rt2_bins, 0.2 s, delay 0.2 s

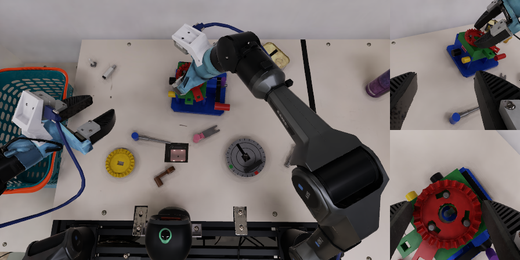R 441 -6 122, 32 39 -86, 76 -65 -1, 82. L 308 202 194, 70 -56 -44, -53 -83 19, 66. Camera 109 -27 685, 29 1 -96, 1 -100 -1

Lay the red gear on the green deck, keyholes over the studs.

0 128 128 128 128 128 128 0 128 128 128 128 128 128 71
